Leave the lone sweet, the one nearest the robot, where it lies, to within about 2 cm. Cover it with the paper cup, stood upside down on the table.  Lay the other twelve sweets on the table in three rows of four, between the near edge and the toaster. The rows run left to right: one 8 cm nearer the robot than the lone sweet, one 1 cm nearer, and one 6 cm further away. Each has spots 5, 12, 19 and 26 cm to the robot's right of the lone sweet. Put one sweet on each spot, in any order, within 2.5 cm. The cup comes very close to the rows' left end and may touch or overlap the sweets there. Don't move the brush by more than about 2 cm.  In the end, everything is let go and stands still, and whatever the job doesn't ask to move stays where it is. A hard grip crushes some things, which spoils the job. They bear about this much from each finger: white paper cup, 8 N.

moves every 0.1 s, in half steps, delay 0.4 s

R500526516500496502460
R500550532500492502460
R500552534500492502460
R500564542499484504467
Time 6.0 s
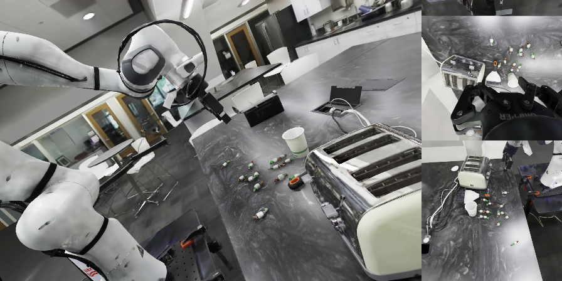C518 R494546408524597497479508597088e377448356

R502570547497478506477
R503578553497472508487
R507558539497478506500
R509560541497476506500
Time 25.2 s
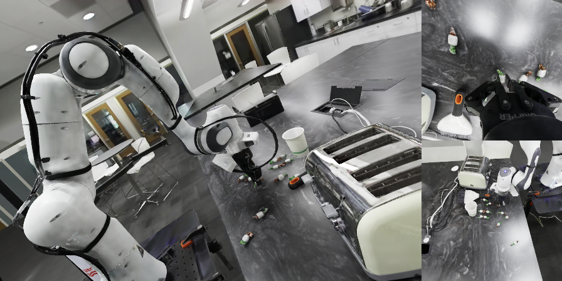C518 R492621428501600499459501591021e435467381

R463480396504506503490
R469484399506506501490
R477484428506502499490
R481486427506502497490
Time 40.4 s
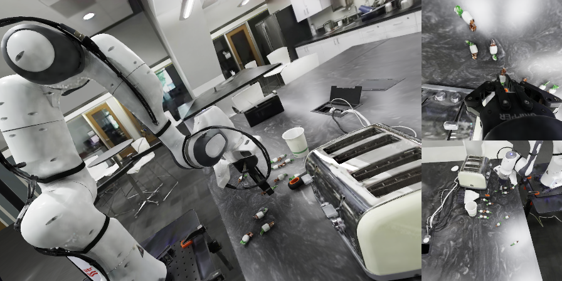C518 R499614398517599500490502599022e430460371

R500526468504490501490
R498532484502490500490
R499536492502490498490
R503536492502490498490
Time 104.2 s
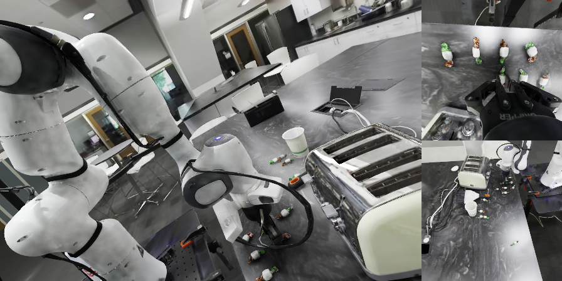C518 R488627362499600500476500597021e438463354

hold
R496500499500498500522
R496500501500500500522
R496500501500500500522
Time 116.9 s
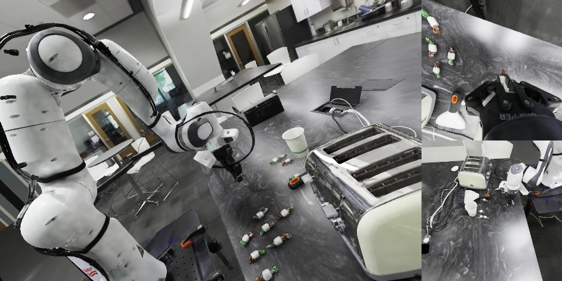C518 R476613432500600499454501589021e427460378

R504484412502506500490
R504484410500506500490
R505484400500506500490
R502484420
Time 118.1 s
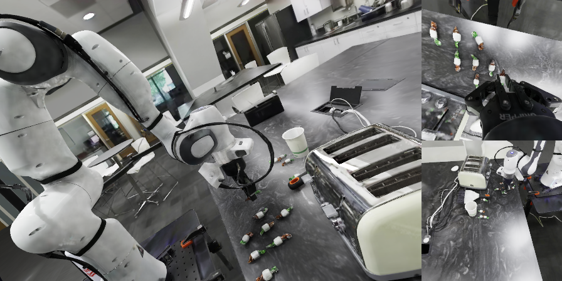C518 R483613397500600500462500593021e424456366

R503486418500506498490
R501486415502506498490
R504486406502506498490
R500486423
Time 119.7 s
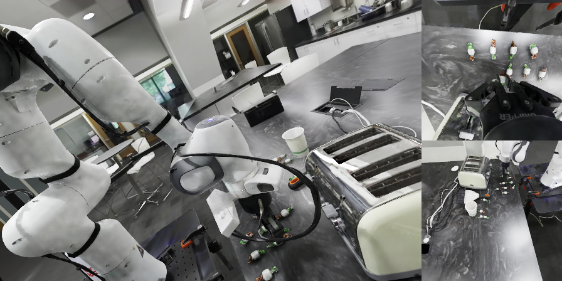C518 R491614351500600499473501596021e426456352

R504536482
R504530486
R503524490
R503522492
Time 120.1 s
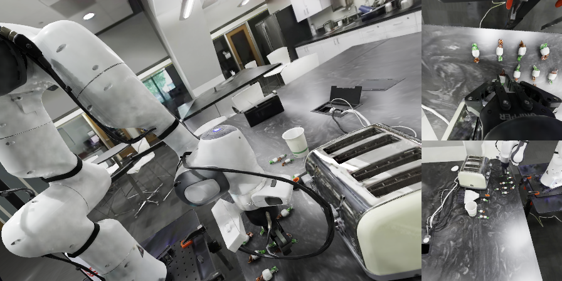C518 R492619347500600499474501597021e431459350

R501522494
R501522494
R501520496
R501514496
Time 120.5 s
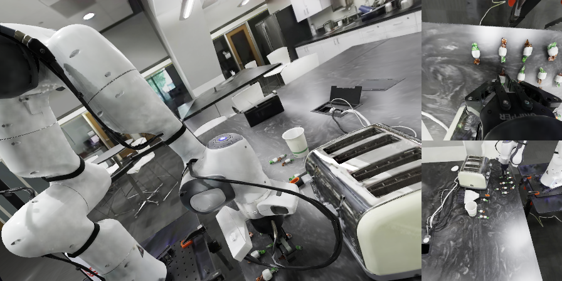C518 R493623346500600500475500597021e435462348

R501508496
R500504498
hold
hold
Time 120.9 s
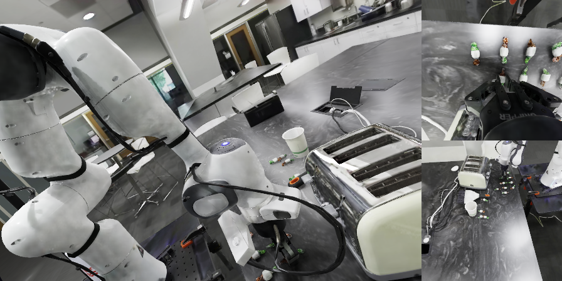C518 R493626346500600500474500597021e437463348

hold
R500502498500500500522
R500502498500500500522
R500500498500500500521
R500500498500500500513
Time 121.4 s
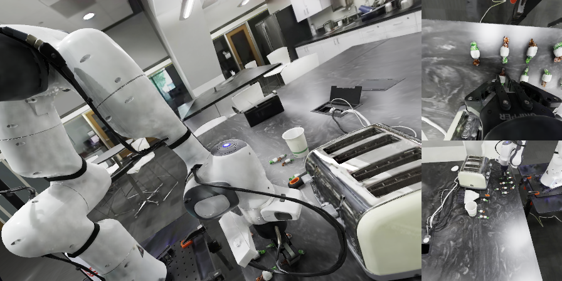C518 R493626345500600500474500597021e438464348

hold
hold
hold
hold
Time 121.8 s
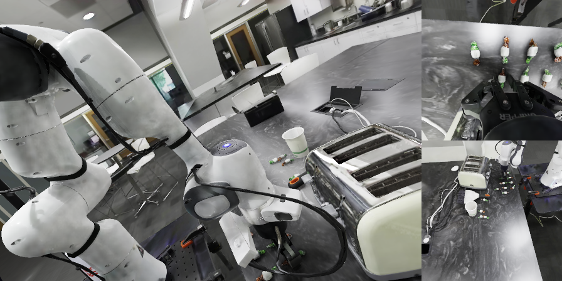C518 R493626345500600500474500597040e438464348

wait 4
R499468504
R501436508
R508410545500508500500
R509394582500514502500
R506412606502520502500
R503436617501522504500
R499460617501522504500
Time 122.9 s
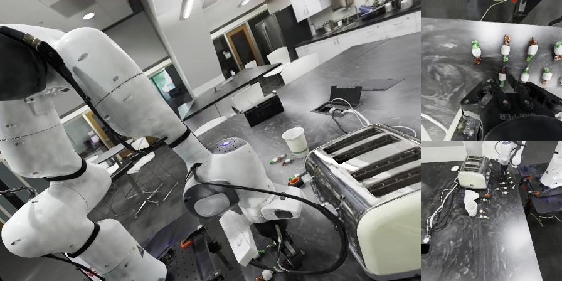C518 R494624345501600500474501597042e436463348

R493478584501518506500
R498486580501518506500
R502488581501520506500
R508490594501522506500
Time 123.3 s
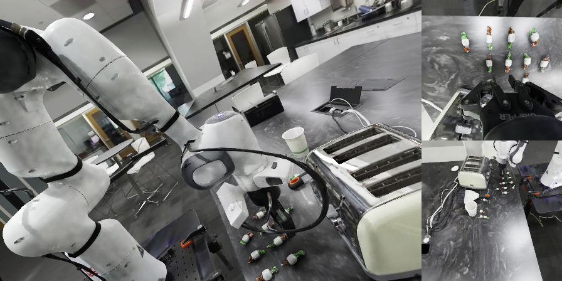C518 R498614358503600500479501598042e429458354

R504494579501518506500
R505498583499518506500
R507500588499518506500
R510502596499520508500
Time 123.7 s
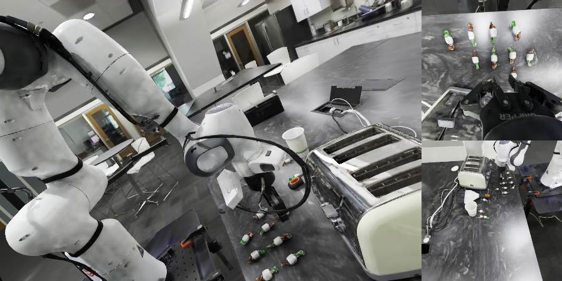C518 R500612371503600500486501599042e429457358

R508502578499516508500
R510502578499516508500
R510502580499518506500
R512502592499520506500
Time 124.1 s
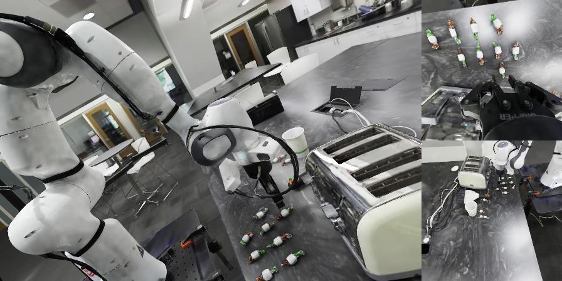C518 R502611382503600500492500600042e429458362

R506502577497516506500
R506502579497516508500
R507502582497516508500
R512502590497518506500
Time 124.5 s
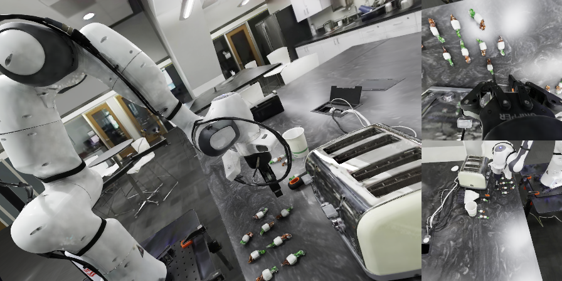C518 R505611393503600501498499600042e431460366

R508502574497516506500
R508504578497516506500
R510504580495518505500
R513504588495520505500
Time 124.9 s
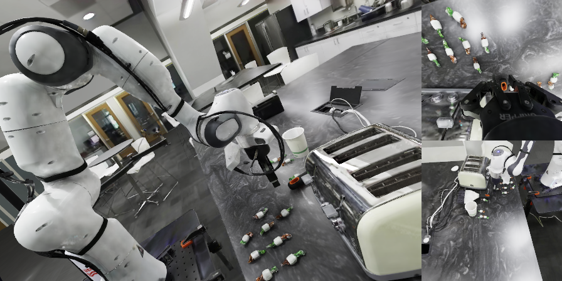C518 R507611405502600501503499600042e433462370

R509504572495516505500
R510504574495516505500
R512504578495518505500
R515504587495518505500
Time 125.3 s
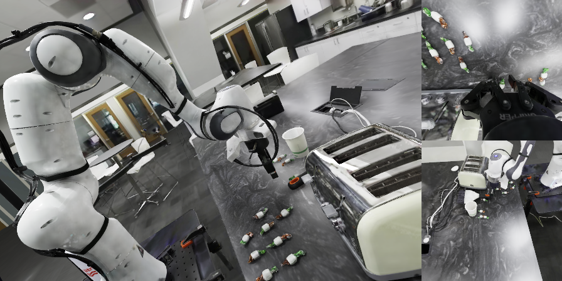C518 R509611417502600502509498600042e435465375

R509504572495516505500
R510504576495516505500
R512506580495518505500
R514504591495520505500
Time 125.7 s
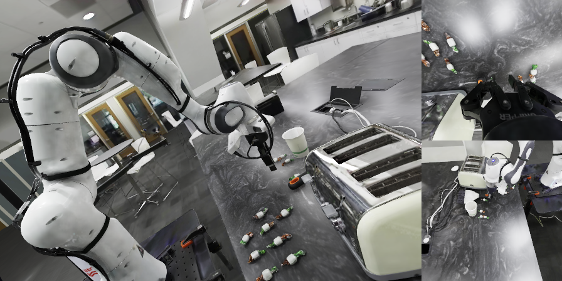C518 R512611428502600502515498599042e437468380

R508506574495516505500
R508510574495514505500
R507514568495514505500
R508514564495514505500
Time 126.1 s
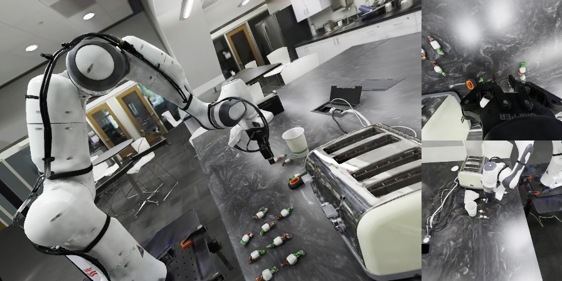C518 R514611440502600502521498598042e439472385

R504514559495512505500
R500512546495510505500
R497516536495508505500
R496518528495508505500
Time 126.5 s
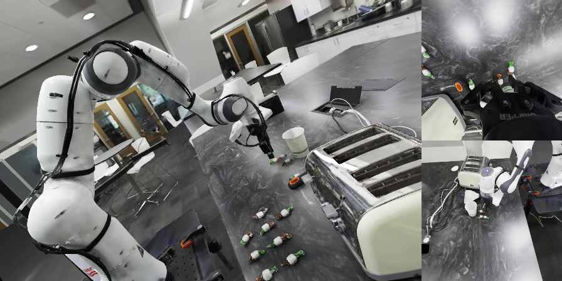C518 R517612450502600502526498597042e441476389

R495518524495506505500
R493518521495506505500
R491516521495506505500
R491516521495506505500
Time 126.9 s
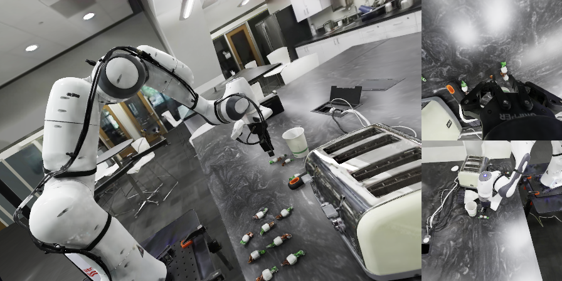C518 R518614456502600502528498596042e443480393

R491514521495506505500
R490512517495506505500
R488508513495506505500
R487504508495506505500
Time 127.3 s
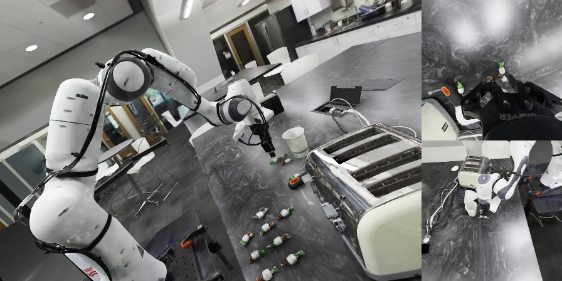C518 R519616459502600502528498596042e444483394

R487500506495506505500
R487498506495506505500
R489498507496506503500
R489498505497504504500
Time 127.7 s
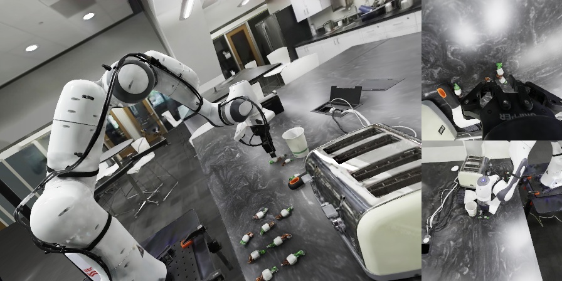C518 R520618460502600502528498596042e445485395

R489500505
R490500503
R490500503
R490500503
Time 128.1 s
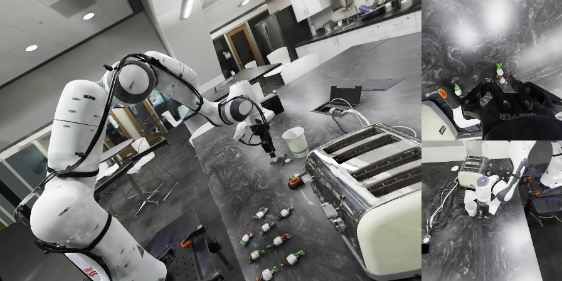C518 R519618461501600501529499596042e445486396

R490500503
R490500503
R491500505
R493500505
R495500505
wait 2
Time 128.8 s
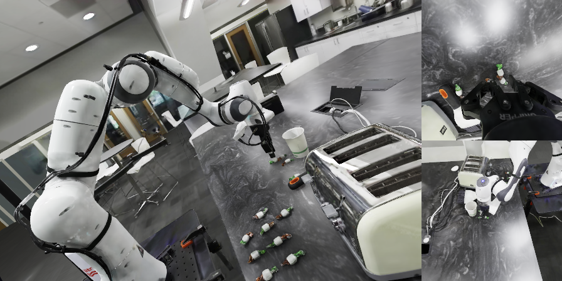C518 R519618460500600500529500596042e445486396

hold
R500514502500492500500
R501530504500482500500
R503542504500478500500
R505550505500478498500
R509544505502484498500
R511538508503488496500
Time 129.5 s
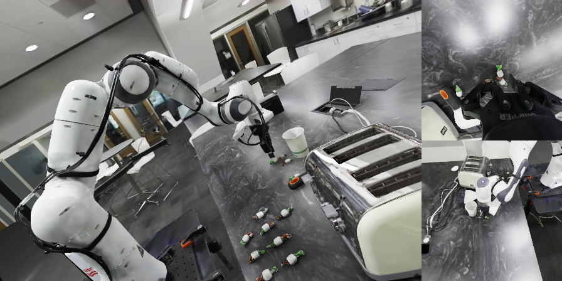C518 R518619461499600499529501596042e445486397

R513522508505490495460
R513512508505492495460
R513504508505492495461
R511500506503492494471
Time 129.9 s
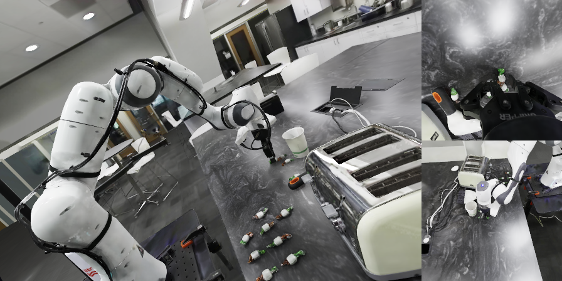C518 R517625460498600498523503597042e446490398

R511500506503492494478
R509502505503492494478
R509502505503492496478
R508502503503492496490
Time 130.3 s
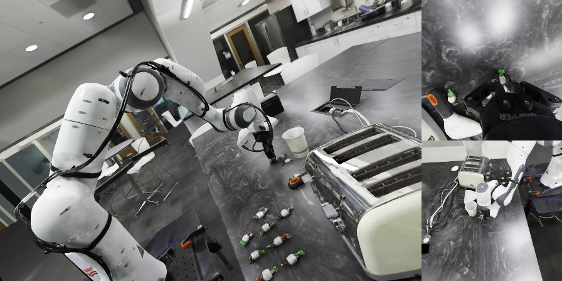C518 R517627461498600498523502597023e447492398

R508502503503494496490
R508502503503494496490
R508502503503494496490
R506468499503494496490
R505434493503494496490
R498410453503488496490
R487394412502484498490
R473414380500482500490
R463440366500482502490
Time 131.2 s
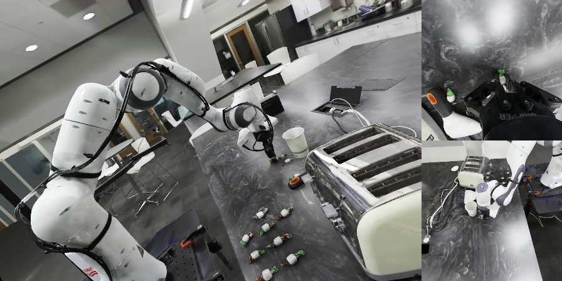C518 R518626462498600499522502597023e447491398

R456464371502482502490
R458478404504486501490
R459484414506486499490
R461486416506484497490
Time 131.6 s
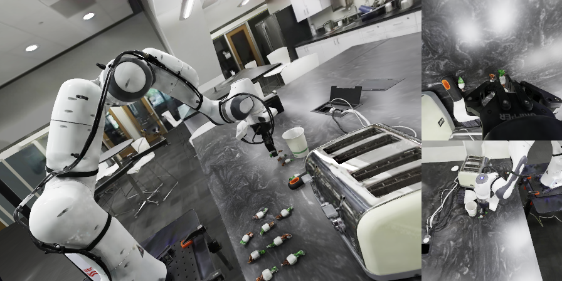C518 R520615453500600499518501598023e445483393

R462484408506484497490
R468482423506486497490
R468482419506486497490
R467480417507484495490
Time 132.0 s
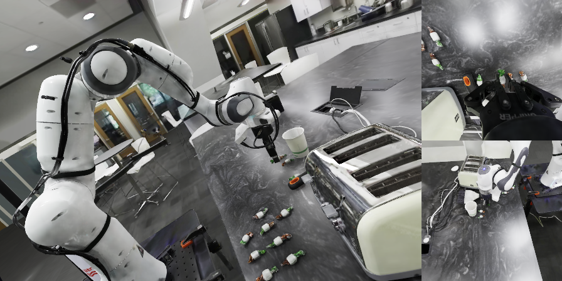C518 R517614436498600497514503599023e442475385

R466482409507482495490
R468482423507484495490
R468480421507486495490
R468480419507484495490
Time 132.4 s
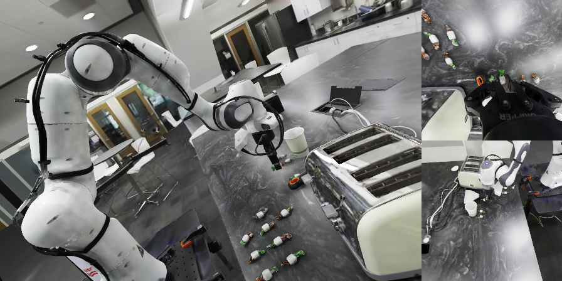C518 R515614426498600497510503599023e441471381

R467482411505484495490
R469482425505486495490
R470482423505486495490
R470482419505484495490
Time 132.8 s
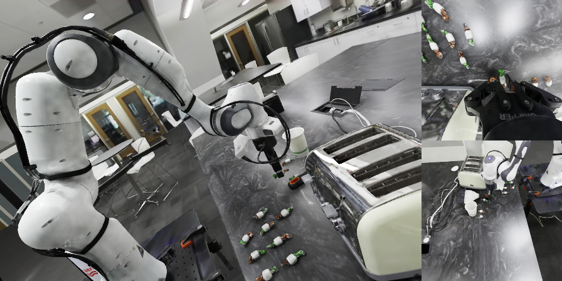C518 R513614413498600497506503600023e439468376

R470482409505482495490
R472482424505486495490
R472480422505486495490
R470480421505484495490
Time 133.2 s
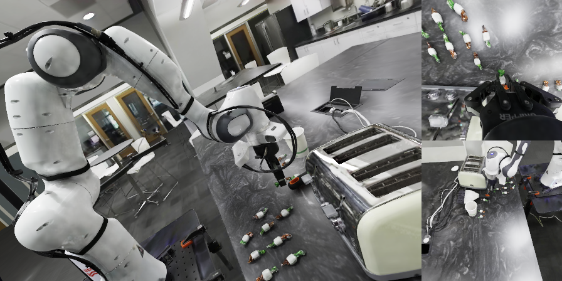C518 R511614401497600497502503600023e438465371

R469482413505484493490
R473482428505486493490
R471482426505486493490
R472482422505486493490
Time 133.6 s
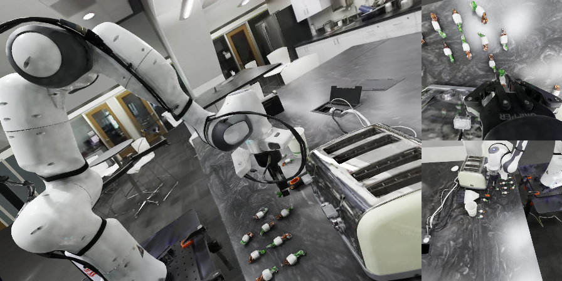C518 R509614389497600497497503600023e436463366

R471482413505484493490
R475482428505486493490
R475482426505486493490
R474482424505486493490
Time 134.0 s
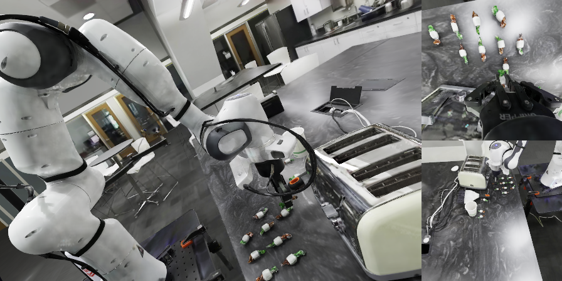C518 R507614377497600498493502600023e435461361

R473482416503484492490
R475482430503486492490
R475484426503486492490
R476484422503486492490
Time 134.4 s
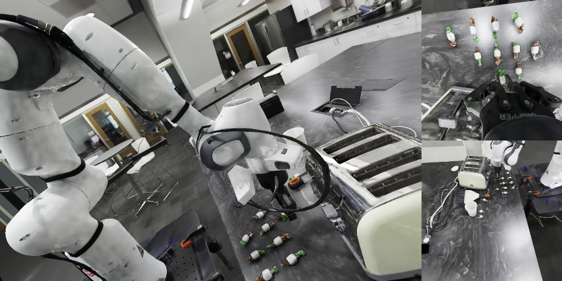C518 R505614365497600498488501599023e433460357

R475486414503486492490
R477486428501488492490
R477494426501486492490
R478502424501484492490
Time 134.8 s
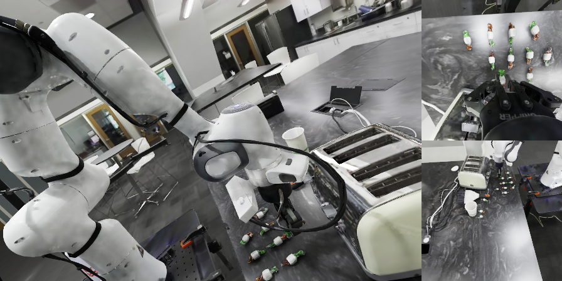C518 R503614353496600499484500599023e432459352

R476510420501484492490
R480510435501488492490
R486526452501490492490
R490536470501492492490
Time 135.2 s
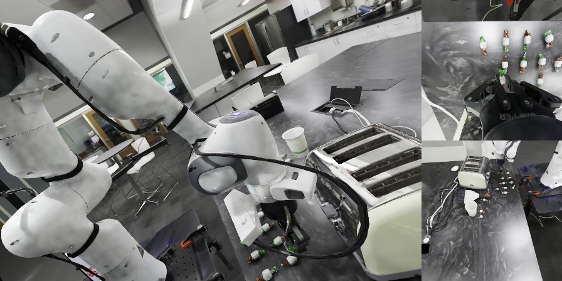C518 R500614341496600500480500598023e431459348

R493542479501492492490
R494540481501494492490
R498530484499494492490
R502524486499494492490
